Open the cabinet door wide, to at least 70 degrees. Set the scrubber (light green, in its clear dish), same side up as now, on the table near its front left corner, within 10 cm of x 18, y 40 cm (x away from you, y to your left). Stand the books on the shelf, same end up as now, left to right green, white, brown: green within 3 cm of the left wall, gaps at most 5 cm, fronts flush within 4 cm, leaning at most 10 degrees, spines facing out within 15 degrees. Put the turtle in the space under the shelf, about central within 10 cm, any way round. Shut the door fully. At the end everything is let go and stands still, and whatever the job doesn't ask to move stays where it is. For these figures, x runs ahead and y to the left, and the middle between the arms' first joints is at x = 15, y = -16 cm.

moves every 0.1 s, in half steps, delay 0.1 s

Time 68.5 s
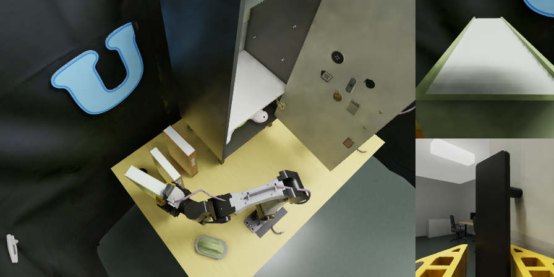C563 R635683363494454411400497508029 L455735317413518546546494589043

L585360467490442519490
L588368474492446518490
L592372479493452519490
L598374482494454518490
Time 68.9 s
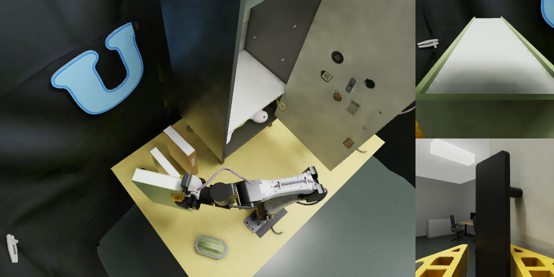C563 R635683363494454411400497508029 L470716315403518519520502598043

L606382491497462518490
L612386499500468518490
L621390509503482516490
L628394520507494515490
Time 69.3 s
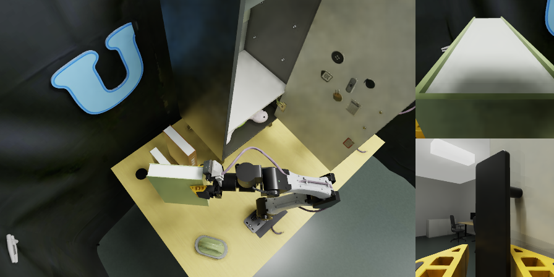C563 R635683363494454411400497508029 L488703319402517508509506599043

L641394523510510515490
L650394524512522516490
L654400520512532516490
L656402519513542518490
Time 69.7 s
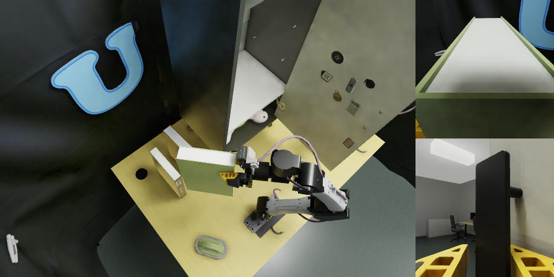C563 R635683363494454411400497508029 L509691324403515519520504598043

L649408517513554518490
L636414515514560520490
L602426515514564517490
L575440525512568511490
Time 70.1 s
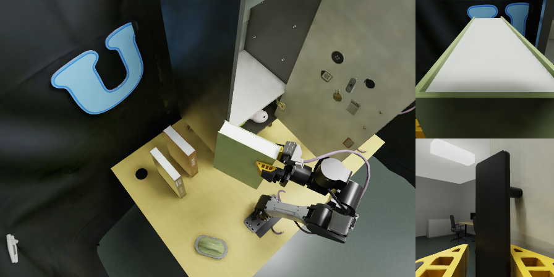C563 R635683363494454411400497508029 L538675327416502554554502584043

L553452537510570505490
L541458539510568502490
L530468535508554501490
L522476526507538499490
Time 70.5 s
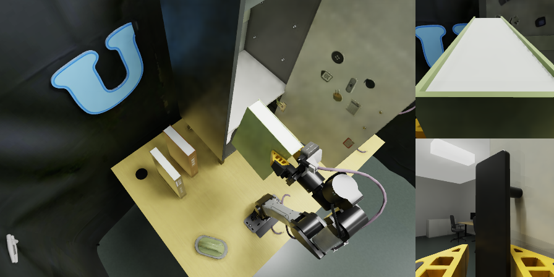C563 R635683363494454411400497508029 L547668332445496583583502555043

L512486514504518499490
L505490509503508497490
L502494509
L502494509
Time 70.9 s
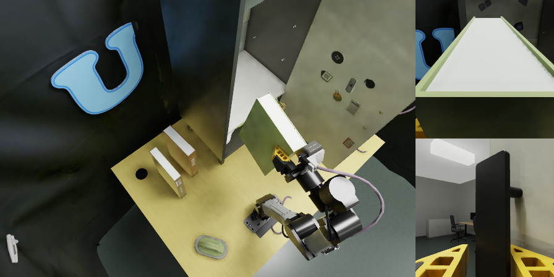C563 R635683363494454411400497508029 L548667332450496587587501550043

L501496510
L502496509
L501496507
L500496506
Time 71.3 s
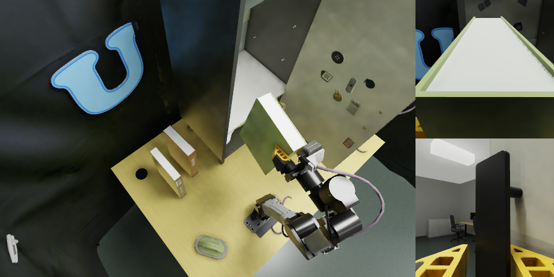C563 R635683363494454411400497508029 L548667333451496587587500549043

L500496503
hold
hold
hold
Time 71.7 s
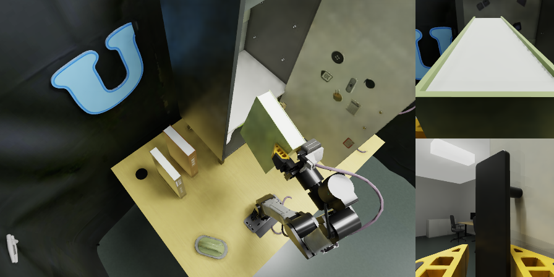C563 R635683363494454411400497508029 L548666334451496587587500549043

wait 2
L482486531504502502490
L462472567506504500490
L445488605499500496490
L431512631488490492490
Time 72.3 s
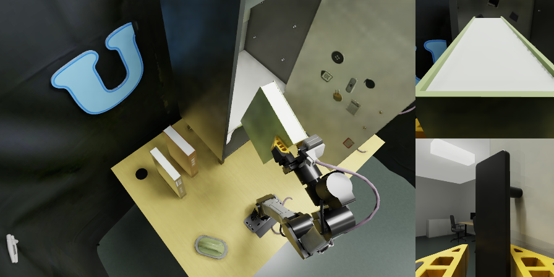C563 R635683363494454411400497508029 L546659340457487589590499543043

L421532642481478490490
L420540637480472489490
L427546621482462489490
L431548607487454490490
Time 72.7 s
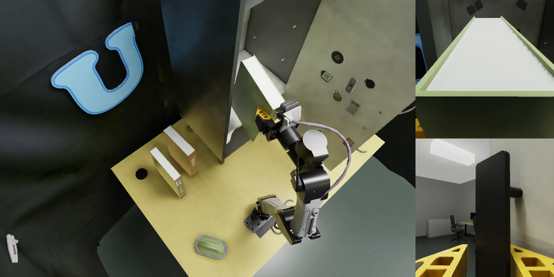C563 R635683363494454411400497508029 L536663367450498587587498550043

L435552593488452492490
L432554580488450492490
L430550560489458494490
L432544543492466497490
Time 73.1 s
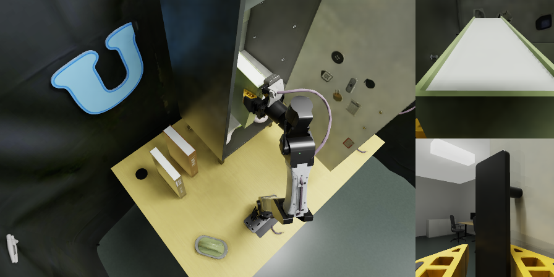C563 R635683363494454411400497508029 L527671386435505576576499565043

L434538528493476498490
L433524505497482500490
L439522497497486500490
L449528502497492500490
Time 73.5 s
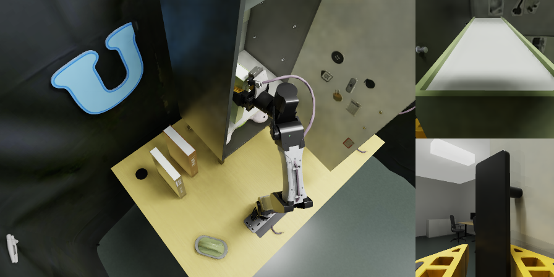C563 R635683363494454411400497508029 L516675391426506568568499574043

L466536506494496500490
L476542502492498499490
L489532494494500500490
L496518483
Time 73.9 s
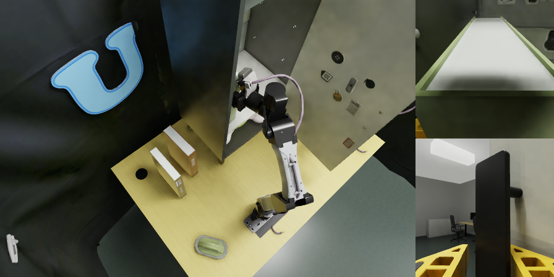C563 R635683363494454411400497508029 L511681394426508566567500575043

L500508479
L498508483
L495508485
L495508485
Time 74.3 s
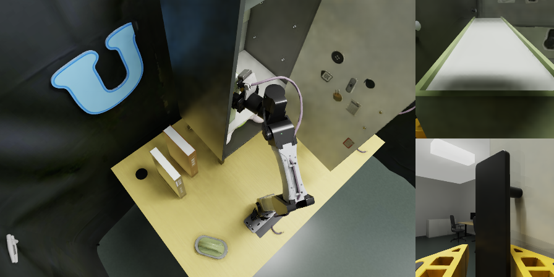C563 R635683363494454411400497508029 L511681393426508567567499574043

L495508485
L495510485
L497508487494496500490
L496508493494496500490
L496508495494498500490
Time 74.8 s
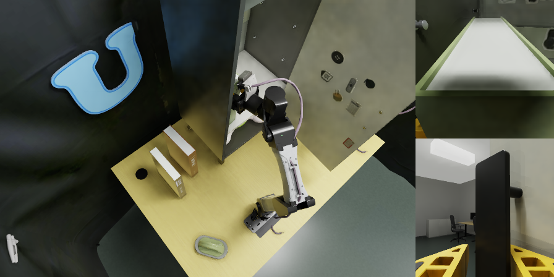C563 R635683363494454411400497508029 L511681392427507567568499574043

L496508495494498500490
L496508495
L496506498
L497506500
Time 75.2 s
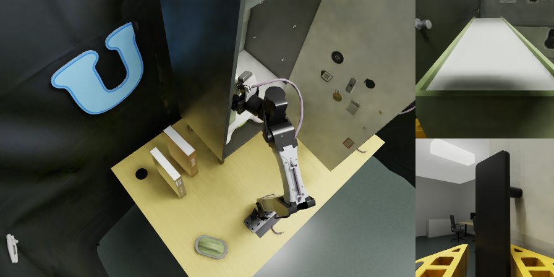C563 R635683363494454411400497508029 L511681391426507567567499574043

L497502500
L496502501
L497502503
L497502503
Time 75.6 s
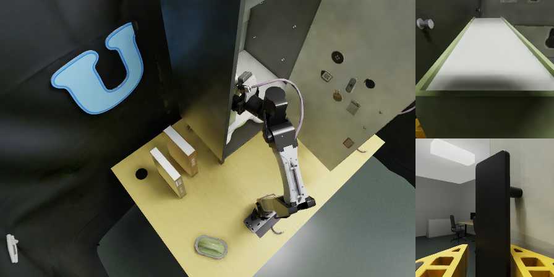C563 R635683363494454411400497508029 L511681391426508567567499574043

L498502504
L498504504
L497504503
L497504503
L498504501498498501514
L498504501498498501510
L498506501498498501508
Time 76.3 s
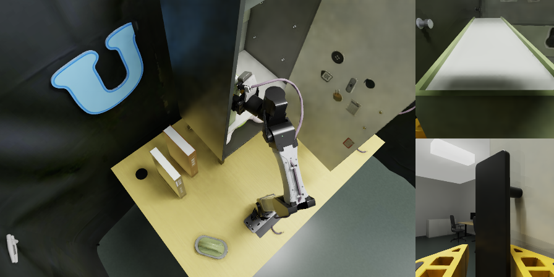C563 R635683363494454411400497508029 L512682392427510568568503573053

L495498497
L498492494507496499500
L499490493507498499500
L513492473506494498500
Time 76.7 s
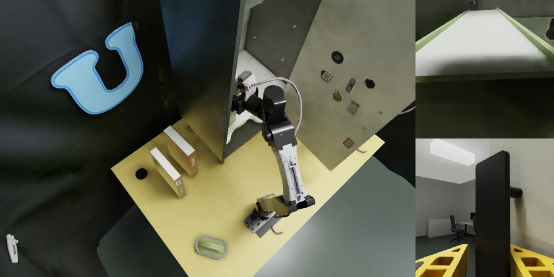C563 R635683363494454411400497508029 L511683392427510567568504574052

L529496451503490497500
L550494436504494499500
L561486427507498499500
L558488424510506499500
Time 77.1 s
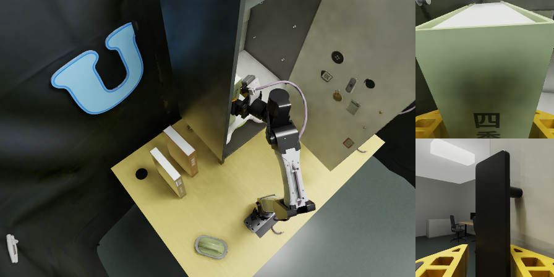C563 R635683363494454411400497508029 L515685387424512564565505576052

L552496426510510499500
L529516417507510499500
L519528415508514501500
L502550419507510502506
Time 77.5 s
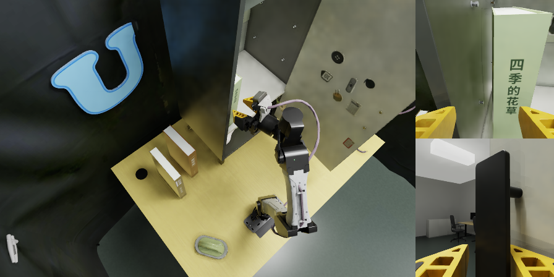C563 R635683363494454411400497508029 L520686368423507563563502578052

L492556423508508503506
L480570452502508506511
L474572472501508507508
L471570494498514507500
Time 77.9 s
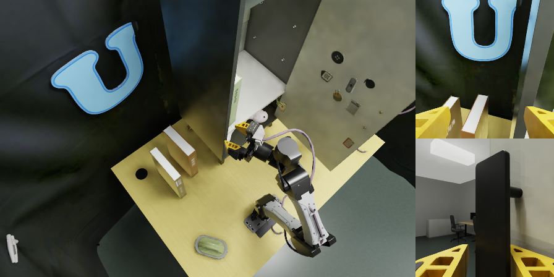C563 R635683363494454411400497508029 L511696350414501550550499586065

L470566505497518505500
L466558516495526507500
L467552523497532508500
L463552527497540508500
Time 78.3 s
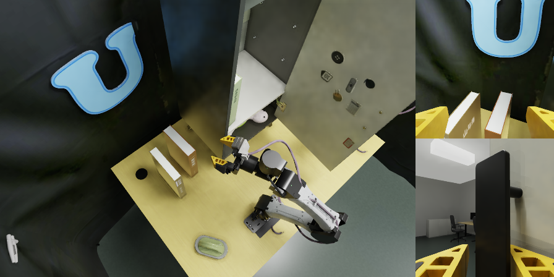C563 R635683363494454411400497508029 L501706344410499543543500590065

L459554530494546508500
L447568524492552507500
L435586522490558503500
L430610507489560494500
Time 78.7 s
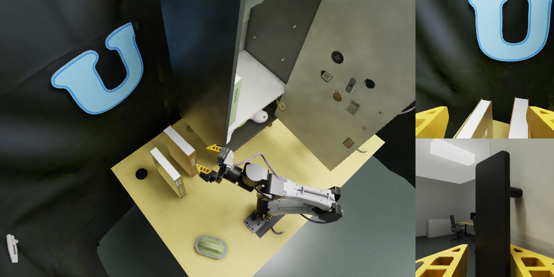C563 R635683363494454411400497508029 L485714338413491549548506587065

L433622499490564488500
L448620495495560485500
L461614494498556483500
L483590504501548483500
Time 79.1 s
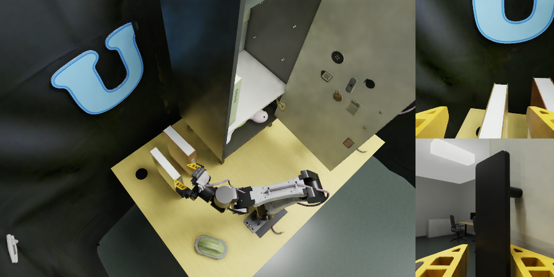C563 R635683363494454411400497508029 L470732331420496560560506580065

L502556511502540487500
L517524523502534493500
L522510526502528496500
L521500527502522499500
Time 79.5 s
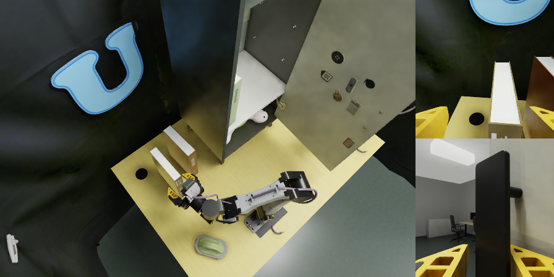C563 R635683363494454411400497508029 L466742328427501569569501573065

L519498526502520499500
L518498524502518499500
L517498523502518499500
L515498521502516499500
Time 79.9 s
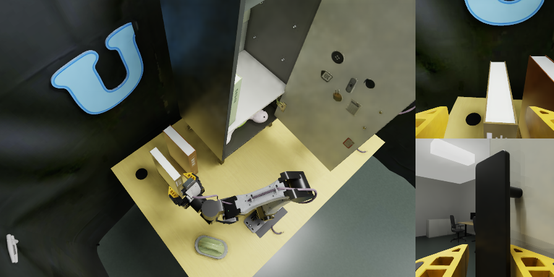C563 R635683363494454411400497508029 L467742329429501571571501571065

L512498516502512499500
L506498510500508500500
L502498506
hold
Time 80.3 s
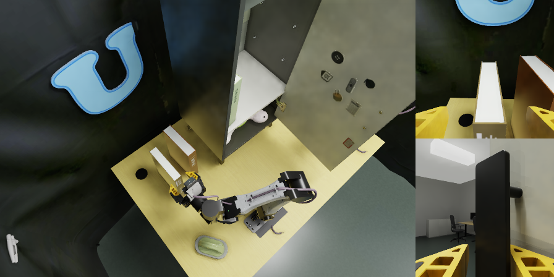C563 R635683363494454411400497508029 L469742331433501574574500567065

hold
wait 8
L485508507500498506500
L472520516499496511500
L465550527502496506500
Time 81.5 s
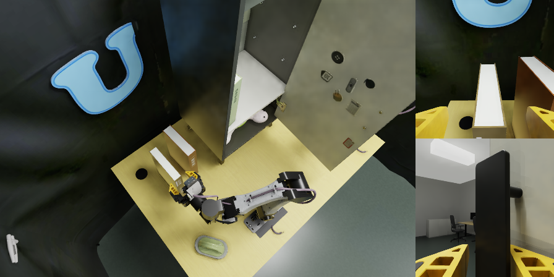C563 R635683363494454411400497508029 L467741333434497575575507566065

L465580530503496495500
L468600530505496485500
L472598526504496483500
L480586523504496486500
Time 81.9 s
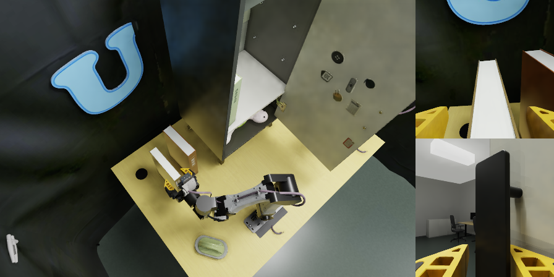C563 R635683363494454411400497508029 L461751339435496576576507565065

L486576517504496486500
L492562512504496486500
L498548507502496487500
L501534502502496490500
